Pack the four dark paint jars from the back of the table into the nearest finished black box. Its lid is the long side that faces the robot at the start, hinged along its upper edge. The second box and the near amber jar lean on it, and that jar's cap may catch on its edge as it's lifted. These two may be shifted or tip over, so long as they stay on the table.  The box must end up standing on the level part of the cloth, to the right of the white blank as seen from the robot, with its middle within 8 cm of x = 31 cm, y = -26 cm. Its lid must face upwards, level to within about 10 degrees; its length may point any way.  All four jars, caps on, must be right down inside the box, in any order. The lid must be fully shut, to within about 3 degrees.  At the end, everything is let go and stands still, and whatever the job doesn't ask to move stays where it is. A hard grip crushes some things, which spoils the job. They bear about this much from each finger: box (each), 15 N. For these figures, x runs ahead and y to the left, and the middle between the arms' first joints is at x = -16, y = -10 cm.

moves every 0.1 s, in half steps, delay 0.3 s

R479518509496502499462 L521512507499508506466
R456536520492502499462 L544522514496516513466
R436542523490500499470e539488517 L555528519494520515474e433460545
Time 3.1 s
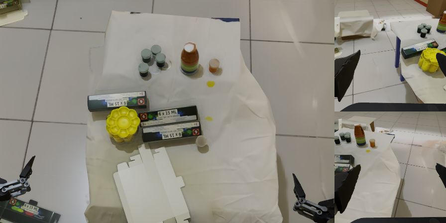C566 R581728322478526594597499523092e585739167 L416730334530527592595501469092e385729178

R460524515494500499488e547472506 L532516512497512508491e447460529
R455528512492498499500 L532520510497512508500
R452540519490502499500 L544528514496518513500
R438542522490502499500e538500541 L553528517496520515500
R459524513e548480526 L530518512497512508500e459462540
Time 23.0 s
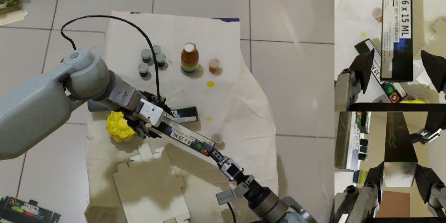C566 R524758346430489571490404475036e624704248 L502754355556583496453528417063e393684297

R498494498472498516500 L524494471504504487500
R498492498472498516500 L527500472504506485500
R500494500472500514500 L527502472506506485500
R498492500472500514500 L525502474506504485500
R496492499472498516500 L525502473506504485500
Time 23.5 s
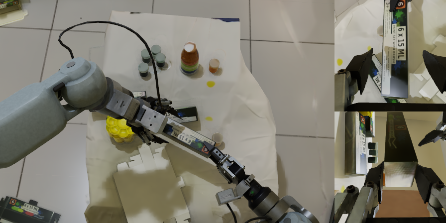C566 R524760346431498572500400497036e625701246 L508749349565576498454538419063e389686294

R498492498474498514500 L523502475504504487500
R500494500485498508500 L514502482503502492500
R498492500487500508500e504500485 L512500486503502494500e493522491
R500498500483500508500e504500485 L511502488503502492500e493522491
R500494498487500508500 L512502486503502492500
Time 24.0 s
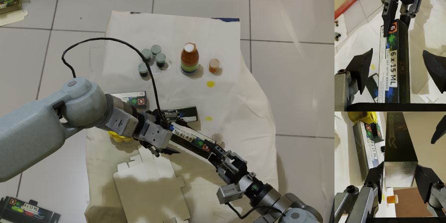C566 R523759346430506571512403520036e627698244 L514750344574568500457547423063e386691291

R500496500489500506500 L509502491501500494500
R500494500487498508500 L507506491501502494500
R500494500485498508500 L505510493503502492500
R500496502483500508500 L503514496505502491500
R498494500489500506500 L501512496503502494500
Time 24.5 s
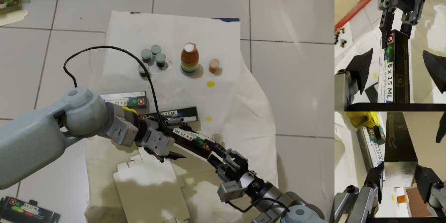C566 R523759346429512569518408534036e628697242 L517750341578562500459551425063e384694289

R500494500483500508500 L500506498
R500496500474500514500
R500492502485498508500
R500492500
R502496502
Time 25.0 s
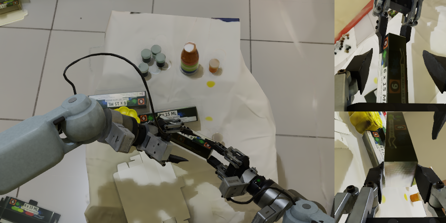C566 R524760346428519567526418551036e628695241 L518752340581559500460555426063e384696288

hold
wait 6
L505510509500498500500
L511518521498496498500
L513522522
L511520525
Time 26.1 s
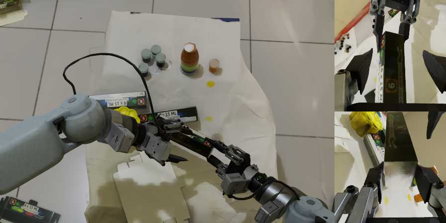C566 R523759346427519566526419552036e629694240 L518752341581559501461555426063e384697289

L509508519
L506502511
L508486511
L510472515
L508474513
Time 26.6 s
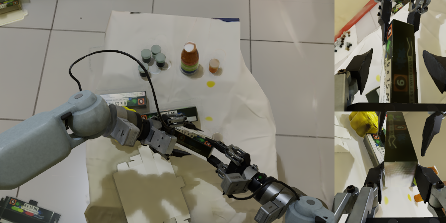C566 R523759346427519566526419552036e629694240 L520756346581558501462554425063e388698291

L503484506
R499508496 L502486502
R499508496 L502484502
R497506496 L502484500
R497504496 L502486500
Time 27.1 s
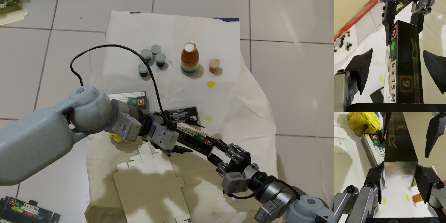C566 R524758347427518566526418551036e629694240 L521754347581559501462554425064e389697292

R498504498 L502486500
R498502498 L502484500
L500484500
L502484500
R501494504 L496506488
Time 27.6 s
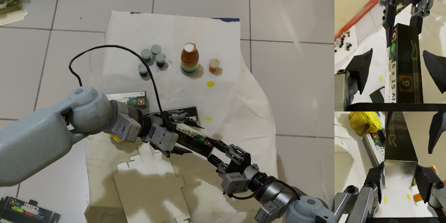C566 R524759347427519566526419552036e629694240 L520753346581559501462554425064e388697291

R501494504 L493520481
R501494504 L496532488
R500494502 L504534501e510526501
R500496502 L508514511e513520504
L508494511
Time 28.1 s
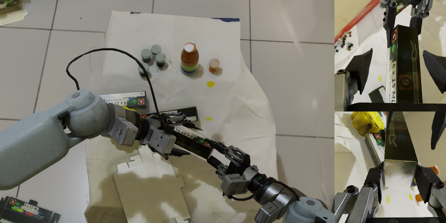C566 R523760346427519566526419552036e629694240 L519755344581558501462554425064e387698290

L510476515
L510472517
L505476509
L502482502
R499506496 L500482498
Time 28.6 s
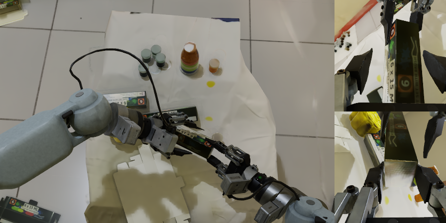C566 R523759347427518566526419552036e629694240 L521755347581559501462554425064e388700291

R499504496 L499480496
R500504498 L499478494
R500504498 L499478494
R500504498 L499476496
L502474498
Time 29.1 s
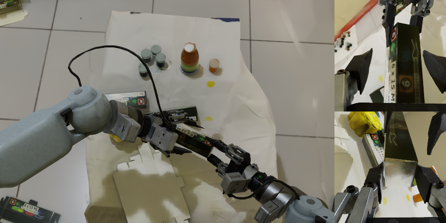C566 R523758347427518566526418552036e629694240 L520753346581559501462554425064e388699291

L502470502
L503468504
L505464507
L506462511
R497500496 L509460519
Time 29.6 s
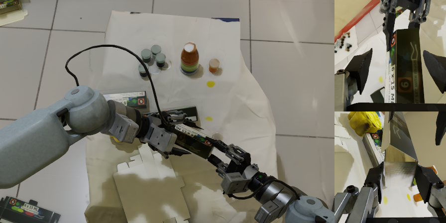C566 R524759347427519566526418552036e629694240 L520749344581559500461553425064e387697291

R496498497 L511462523
R496494499 L512474527e518504512
R503494506 L511486523e520508511
R503494506 L510494517
R503494506 L508498515
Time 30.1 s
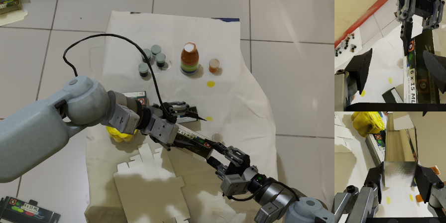C566 R523760346427519565526419553036e629694240 L521741348581558501462555425065e388695292

R503496506 L508498513
R503498504 L508498513
L506498511
L505500509
L506504511
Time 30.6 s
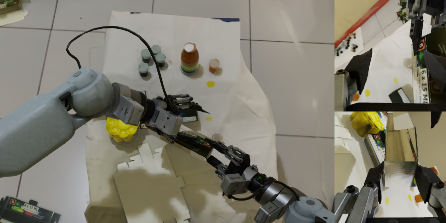C566 R523759346427519566526419552036e629694240 L523741352581558501462554425065e391696294

L505504509
L503502504
hold
hold
hold
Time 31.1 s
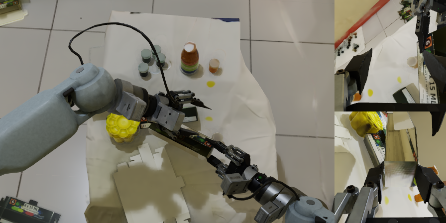C566 R523759346427519566526419552036e629694240 L524741354581558501463555425065e392696295

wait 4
L492488483
L483476466
L478484453
L476502445
L479530450
L484548458
L493554475
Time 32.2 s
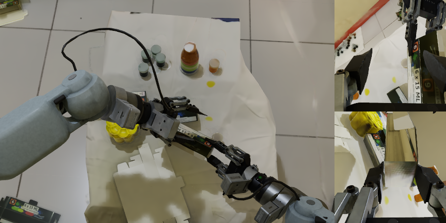C566 R523759346427519566526419552036e629694240 L520740346581558502463555425065e387696291

L498554488e501532490
L505542507e512532500
L511532519
L512518529
L512516531
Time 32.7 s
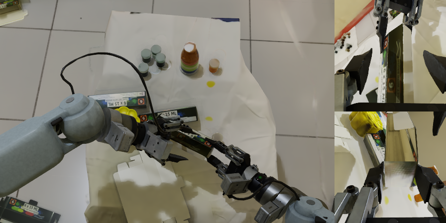C566 R523759346427519566526419552036e629694240 L518753340581559501462554425065e384701288

L507510521
L504504514
L504488514
L508474517
L504476514
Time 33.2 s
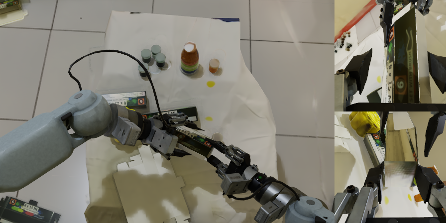C566 R523759346427519566526419552036e629694240 L521756346581558501462554425065e388703290

R500504498 L501482506
R499506494 L500484502
R499506494 L500484502
L500488502
L498492498
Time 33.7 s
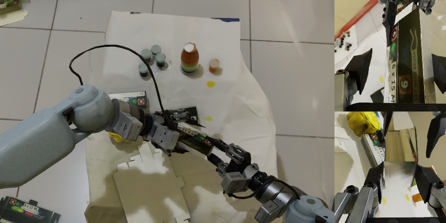C566 R524759347427519566526419552036e629694240 L521753347581559501462554425065e389702291

L498492498
L498492498
L498492498
L498492498
L494506489
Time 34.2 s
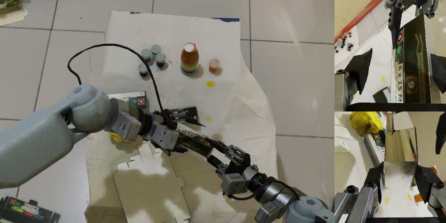C566 R523759346427519566526419552036e629694240 L521751346581558501462554425065e388702290

L489522481
L495532491
L503534504
L508514513e512518502
L504498512e510512503
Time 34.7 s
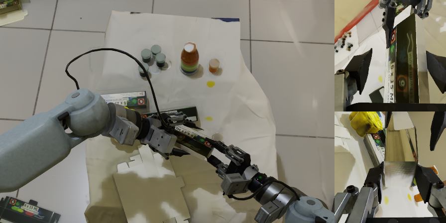C566 R524759346427519566526419552036e629694240 L520754344581558501462554425065e387703289

L506478515
L506474517
L506476511
L501482504
R498504498 L498480500
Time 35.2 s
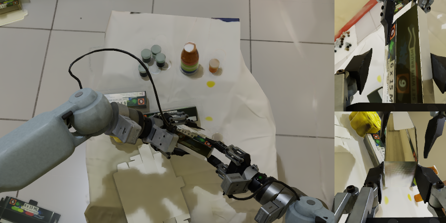C566 R524759347427518566526419552036e629694240 L521755347581559500461554425065e389705290

R498504498 L498478498
L498478498
L497484494
L497482494
L497482494
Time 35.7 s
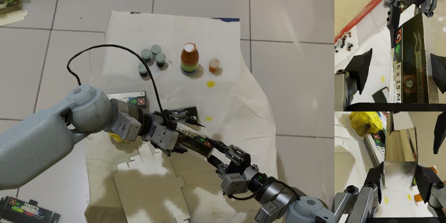C566 R524759346427519566526419552036e629694240 L521751346581558501462554425065e389703290

L497478496
L498476500
L501474504
L503472506
L506470511
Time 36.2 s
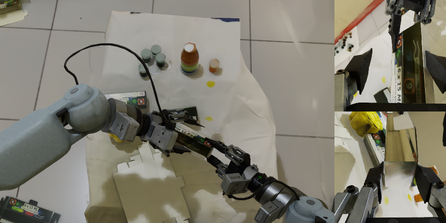C566 R523759346427519566526419552036e629694240 L520747345581558501462554425064e388702290

L508468515
L509476523
L511484525
L509492519e515508508
L506496515e513510506
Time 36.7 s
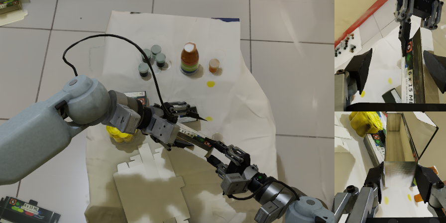C566 R523759346427519566526419552036e629694240 L522741348581558501462554425064e389700292

L506500515
L506502515
L504500514
L504502512
L504504514
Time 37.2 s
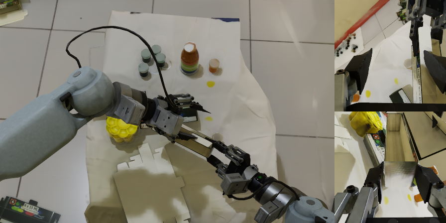C566 R523759346427519566526419552036e629694240 L524741351581558501462554425064e392701294

L503502510
L501502506
hold
hold
hold
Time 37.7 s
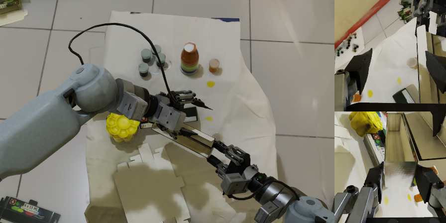C566 R523759346427519566526419552036e629694240 L525741354581558501462554425064e394701295

hold
L491478511494486501495
L485458520488472502495
R506508497487504508500 L474472532488468500493
R511518494472506518500 L469506538486468500493
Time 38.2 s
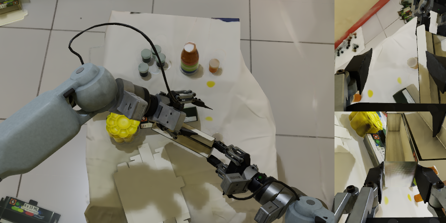C566 R523759346427519566526419552036e629694240 L523740356580559505467551420062e393701294

R516522486468504520500 L462530545484466500493
R524524483470506518500 L462526547484468500493
R531526478470506516500 L460524548484468500493
R531526472468506518500 L459524552484466500493
R533526471468508518500 L458528550484464500493
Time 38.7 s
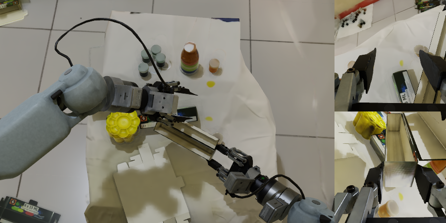C566 R526763344427523565539436566036e629693238 L516741365577561519490540409053e390701292

R532528469468506518500 L460526550484466500494
R532526469468506518500 L460526548484466500500
R535526473468506518500 L458524550484466500500
R533526473468506518500 L462526547484466500500
R533528475470506518500e503504477 L460526550484466500500
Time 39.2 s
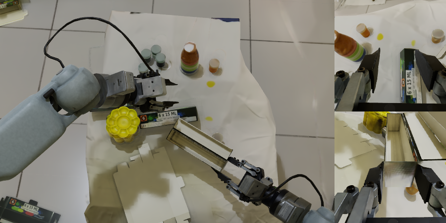C566 R533769336426528561552467579036e631691233 L505748379568565533520527406043e389704291

R527530476476506515500e502508482 L462528547484466500500
R526528484483506510500 L460526550484466502500e501438522
R520528487489502506500 L456526550484468504500
R519532489492502503500 L451526553486466504500
R515534490492502503500 L454530549486468504500
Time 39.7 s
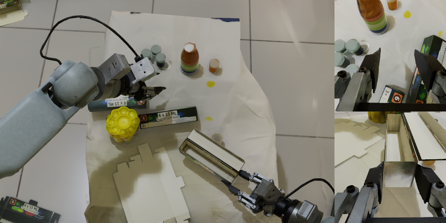C566 R539776330424531557558495581036e631692229 L496755390557571542548512413043e392702293

R511530490492502503500 L463526539486474504500e521450523
R510522497 L470518534490478503500
R506514497 L474514530494482503500
R504508497 L479514521494486501500
R502504500 L480510519494488501500e513476510
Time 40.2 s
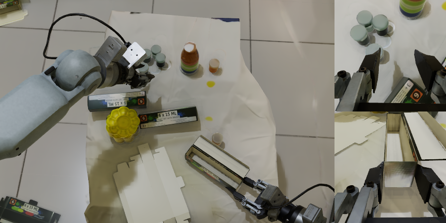C566 R543783328424532556560501580036e631693230 L487760402544577546569504428043e395688298

L484506516494490501500e513472510
R500502500 L488504514496492503500
R500504500 L488506514498492500500
Re499510494 L489508510496492501500
R502508500e499512494 L493506505498494500500e511468507
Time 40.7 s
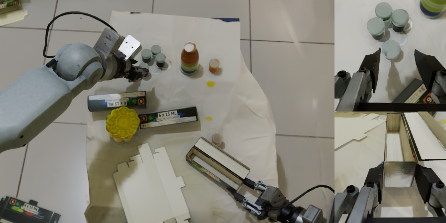C566 R543784328424532556560501580036e631694230 L483763406538580546576501435043e399683301

R502510500 Le511460507
R502506500 L496500501
hold
hold
hold
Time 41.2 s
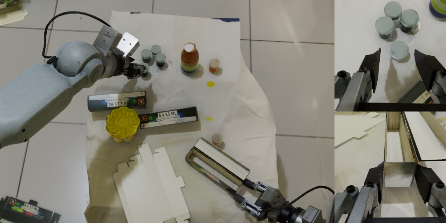C566 R543786327424532556560502580036e631695230 L481764408537580547578500438043e401679302

hold
R502504502
R500506502
R500508502
R500500500
R500500500
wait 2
